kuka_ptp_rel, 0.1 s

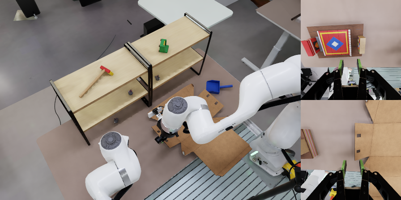R joints 13 4 46 -118 -10 124 61, 319 74 126, 13 1 -99, 6 -100 -1, 43. L joints -4 -42 -9 -158 -7 116 -11, 309 327 127, 0 0 -100, 5 -100 0, 44. Camera 9 392 1150, 44 -32 -84, -60 -80 0

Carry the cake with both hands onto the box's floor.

R: PTP_REL {A1 3.14, A2 5.21, A3 -0.53, A4 5.51, A5 -4.40, A6 -2.15, A7 3.38}
R: GRIP(44.0)
L: PTP_REL {A1 1.30, A2 0.17, A3 1.62, A4 0.05, A5 1.47, A6 0.16, A7 1.73}
L: GRIP(43.9)
